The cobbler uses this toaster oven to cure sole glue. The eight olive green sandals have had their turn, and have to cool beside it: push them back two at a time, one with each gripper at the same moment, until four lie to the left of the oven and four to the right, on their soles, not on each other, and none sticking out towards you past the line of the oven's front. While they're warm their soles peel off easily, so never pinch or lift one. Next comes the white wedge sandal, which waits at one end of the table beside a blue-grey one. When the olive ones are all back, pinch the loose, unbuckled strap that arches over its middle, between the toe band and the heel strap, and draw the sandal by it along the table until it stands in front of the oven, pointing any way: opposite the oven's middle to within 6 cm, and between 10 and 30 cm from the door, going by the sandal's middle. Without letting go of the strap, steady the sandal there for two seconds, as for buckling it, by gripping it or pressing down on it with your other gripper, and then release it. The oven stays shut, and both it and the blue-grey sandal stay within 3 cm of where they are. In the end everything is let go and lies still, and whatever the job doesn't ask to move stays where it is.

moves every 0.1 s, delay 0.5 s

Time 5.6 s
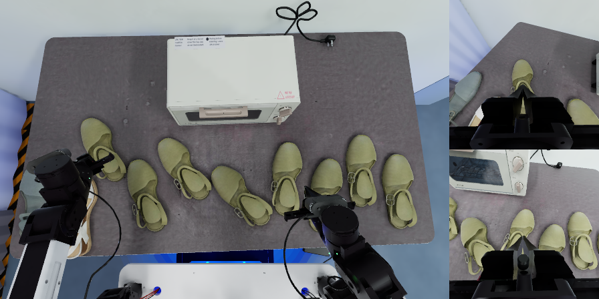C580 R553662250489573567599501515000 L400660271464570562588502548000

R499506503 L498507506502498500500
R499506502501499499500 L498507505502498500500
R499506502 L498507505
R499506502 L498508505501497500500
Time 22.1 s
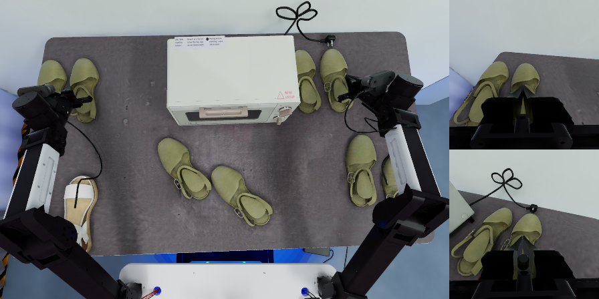C580 R598675340471552580594501534000 L373675327484551584598500519000

R505496483499505500500 L522494486500498499500
R505500478498506500500 L524499481499497499500
R506498475498507500500 L529498479499497499500
R505496483499505500500 L522497486
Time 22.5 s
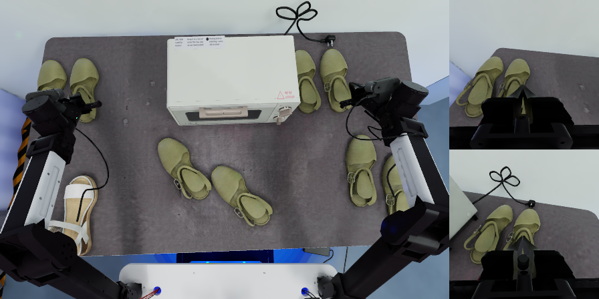C580 R599672333476555580596502527000 L383672321482555581598500522000

R505498483499505500500 L523498486500498499500
R505501478498506500500 L523500481499497499500
R506500474498506500500 L529499479499497499500
R505499482499505499500 L524499485
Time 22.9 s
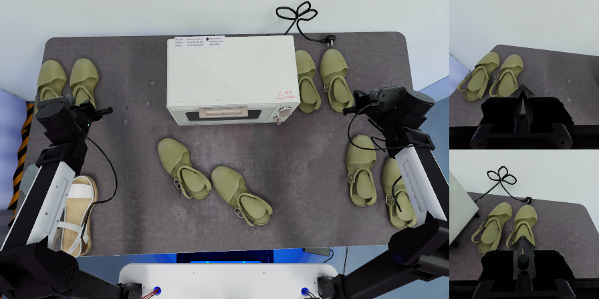C580 R601670324482557580598503520000 L392670314479557579597500525000

R505500482499505499500 L523501485499498499500
R505502478499506500500 L523501481498496499500
R505501475499506500500 L529501478498497499500
R506500482499505500500 L523501483
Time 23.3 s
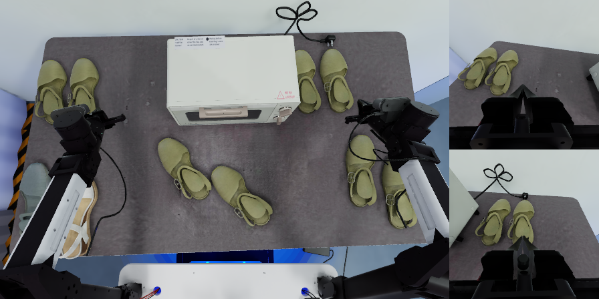C580 R602668314488560579599503512000 L405668306477558578596500528000

R505500482499505500500 L521503483498497499500
R505502477498506500500 L523503480498496499500
R505502474498507500500 L530503477498497499500
R505501482499505500500 L522503483498498499500
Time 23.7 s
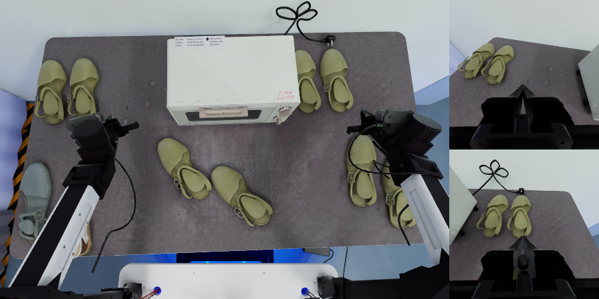C580 R604668306494561579600503506000 L415668299475560576595500531000

R505502482499505500500 L520503483498496499500
R505502478498506500500 L523503480498496499500
R505502474498507499500 L530503476498497499500
R504502481498505500500 L522503482498497499500
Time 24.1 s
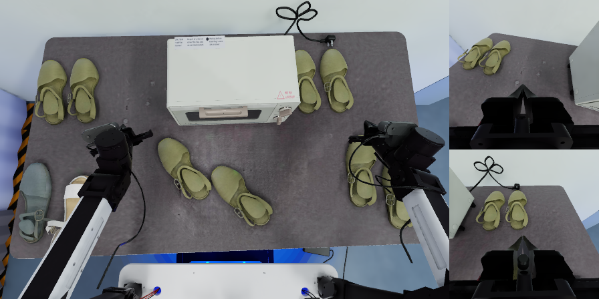C580 R605668297499563578600503498000 L425668292474561574594500533000

R505503481498505500500 L519503482498496499500
R505503477498506500500 L523504479498496499500
R505503473497506500500 L528504476498496499500
R504502480498505500500 L521504482498497500500
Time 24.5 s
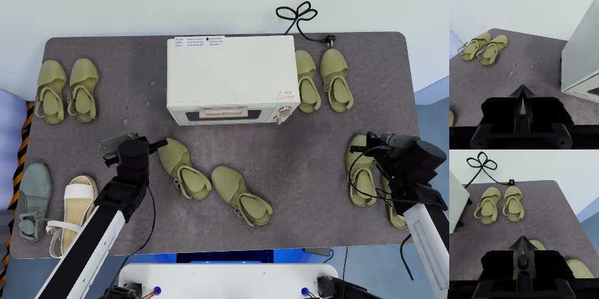C580 R607668290504564576600502493000 L433668286472563573593500536000

R504503480498505500500 L518504482498496500500
R504504476498506500500 L523502480498496500500
R505503474497506500500 L527503477497496500500
R504503480498505500500 L520504482498497500500
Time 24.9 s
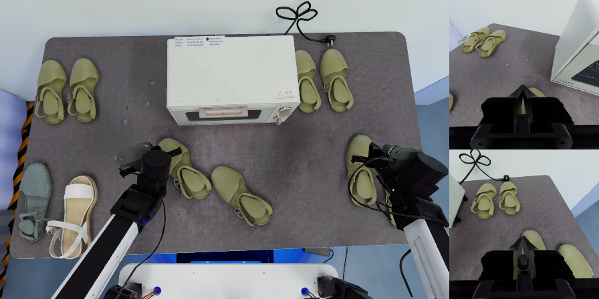C580 R608669280510566574599502485000 L445669278470565570592500539000

R503503483498504500500 L514505485498496500500
R503503484498504500500 L513504487498496500500
R504502486498504500500 L513504487498497500500
R503502488499503500500 L510504489
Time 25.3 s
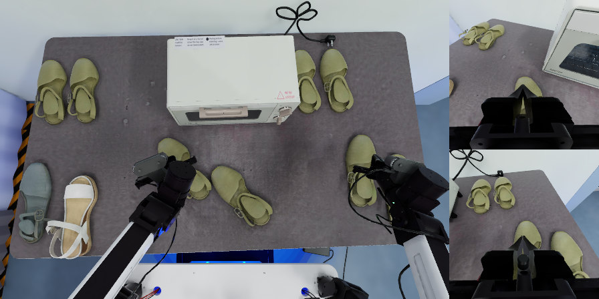C580 R609669271515568572598501479000 L455669271468566568591500542000

R502502491499502500500 L507503491
R502502493 L506503493
R502502493499502500500 L504503495499498501500
R502501494 L504503495
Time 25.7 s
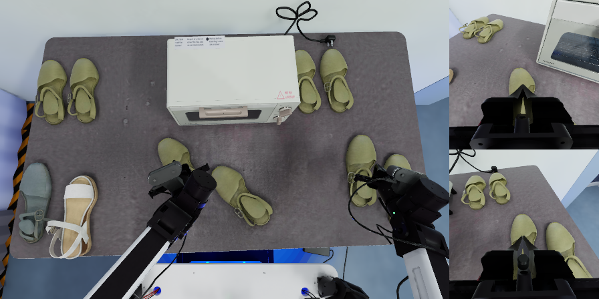C580 R610670266518569570597501474000 L461669267467567566590500544000

R502501494499502500500 L504503494
R502501494 L504503494498499502500
R501501495 L502503496
R501501497 L500503498
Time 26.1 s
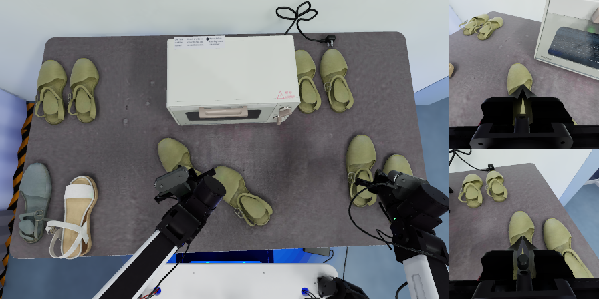C580 R611670262520570569596501472000 L465669264467568566589500546000

L499502499
L498502499
L498502499
L498502500
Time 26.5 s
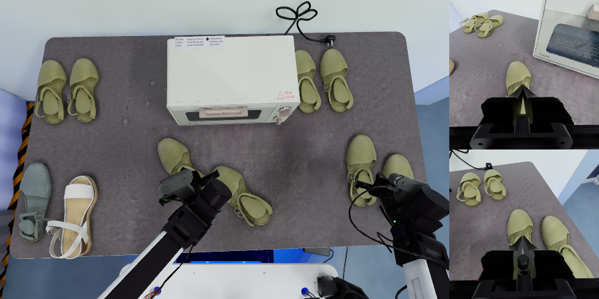C580 R611670260521570568596501470000 L467670262466569564589500547000

L498502499
L498502499
L498502500
L498502500
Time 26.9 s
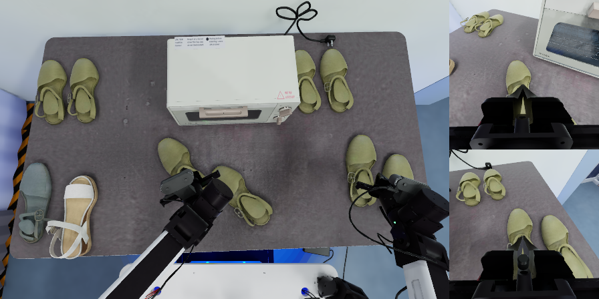C580 R611670260521570568595501470000 L468670262466569564588500547000

L498502500
L498502500
L498502500
L498502499
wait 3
R500515498500501500500 L501516498
R500530495500502500500 L502530495500499500500
R501536494500503500500 L505538494
R503518499 L505522498
R503514504 L503522503
R503518507 L501529505
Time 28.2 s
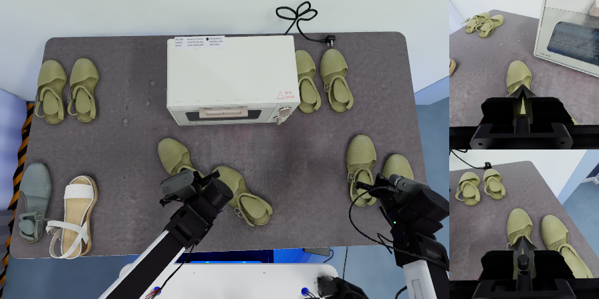C580 R611672259521570568595501470000 L467672261464568564588502547000

R501517505 L499527504
R502510516502499499500 L490518511
R500512524 L480519516495504498500
R503510530500497501500 L474518520494508499500
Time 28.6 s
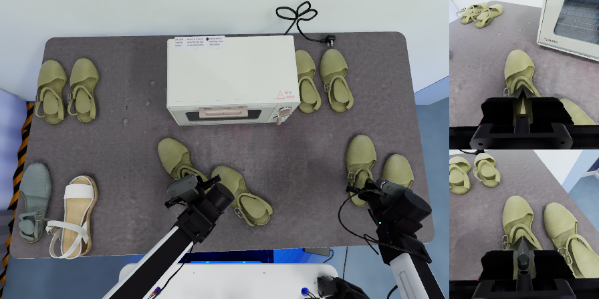C580 R612683258522571566595501468000 L468683260464568563588502548000

R505510528499496501500 L475517520493511499500
R504511520498496501500 L482517515493511499500
R500500500500500500500 L500500500500500500500
R500500500500500500500 L500500500500500500500
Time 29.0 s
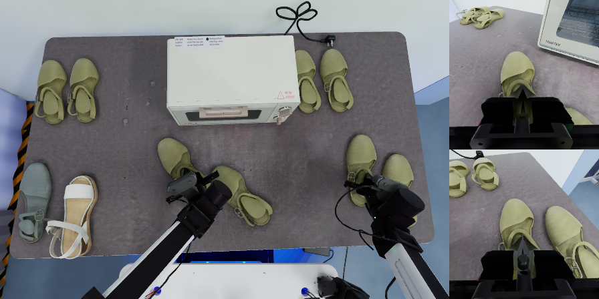C580 R613686265524567570595500468000 L463686266462563568587499550000

R501502502 L505503493
R501502503 L499505499
R500502500 L500505498
R500502499 L501504498
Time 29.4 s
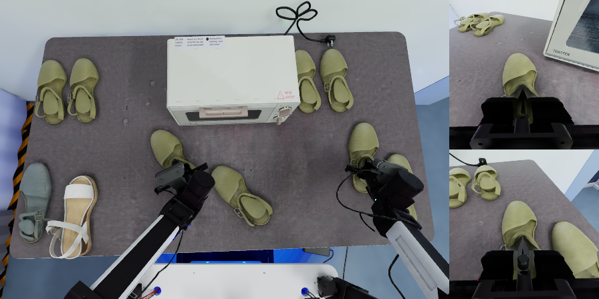C580 R615686274522565573596500471000 L455686272463562569588499548000

R499502499 L502504499
R500502499 L502504499
R499506504497499501500 L493509506493503497500
R498511507495499502500 L484515514489505495500
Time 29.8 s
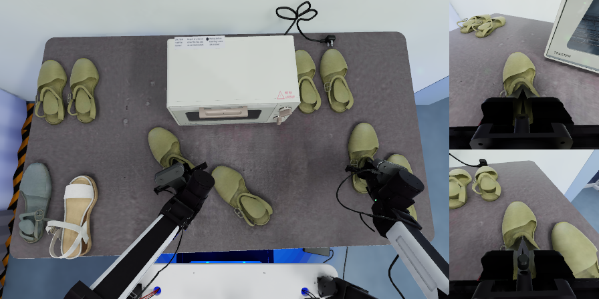C580 R615686274522565573596500471000 L457686271461560570588501548000

R501512517496497502500 L477517521490508496500
R503514524498496502500 L478517522494511499500
R503514520498496501500 L484517517495511500500
R502515519497496501500 L484518517495512500500
R503515523497495501500 L481519518495512500500
R503516524497495502500 L477520520495512500500
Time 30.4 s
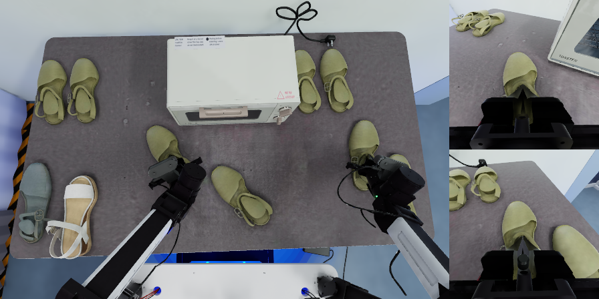C580 R616686278522565573596500471000 L452686275464564568588500547000

R502517524497495502500 L477521519494512500500
R502518525496495502500 L477521518494513500500
R502518524496495502500 L477521516494512501500
R501519523496495502500 L477522516494512501500
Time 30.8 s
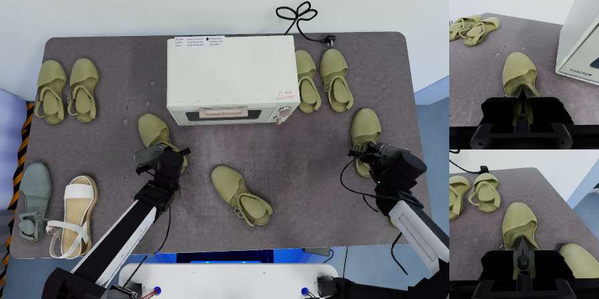C580 R620686291519561576597500476000 L442686287471562573593499537000

R500520524496495502500 L476523517494511501500
R500521524495495502500 L475523516493511501500
R499521524496495502500 L476524515493511501500
R499522524496495502500 L476525515493510501500
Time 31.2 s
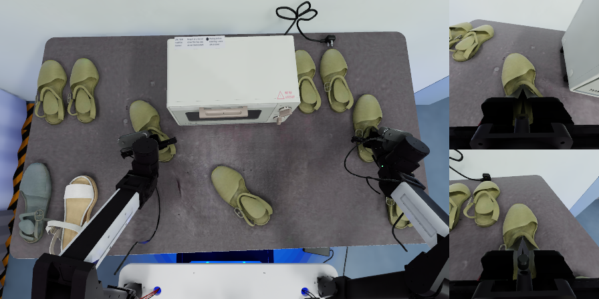C580 R622686302516559579598500480000 L434686296480560577596498527000

R499522524496495502500 L476526515494510501500
R498522524497495502500 L476526515494510500500
R497522525497494502500 L476526515494510500500
R497523524497494502500 L476527515494509500500
